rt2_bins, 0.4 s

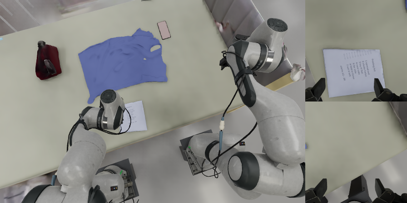R 328 -515 385, 1 2 -100, -53 -85 -2, 88. L 348 111 159, 0 0 -100, 95 -30 0, 89. Camera 76 3 1226, 25 -9 -96, -32 -95 0

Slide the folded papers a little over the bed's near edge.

0 126 136 124 127 128 124 3 129 127 128 128 128 129 0
